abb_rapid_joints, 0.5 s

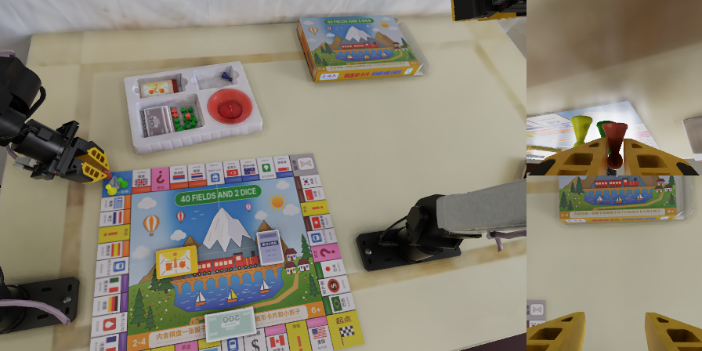R joints -13 78 97 -83 -5 -12, 279 -400 301, 46 -1 -89, -1 -100 1, 37. L joints -8 95 47 -47 37 -77, 220 220 33, -14 -58 -80, 95 -31 5, 8. Camera -78 6 558, 43 -16 -89, -16 -98 10
T_ROB_R: MoveAbsJ [-13.3,77.7,97.5,-83.1,-5.0,-11.7], vmax, fine, tool0;
T_ROB_R: g_MoveTo 37.4;
T_ROB_L: MoveAbsJ [-8.2,94.6,47.0,-46.9,36.6,-77.4], vmax, fine, tool0;
T_ROB_L: g_MoveTo 8.4;

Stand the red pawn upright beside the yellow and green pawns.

T_ROB_R: g_MoveTo 37.1;
T_ROB_L: MoveAbsJ [-8.2,96.9,46.8,-46.6,36.5,-77.5], vmax, fine, tool0;
T_ROB_L: g_MoveTo 3.4;
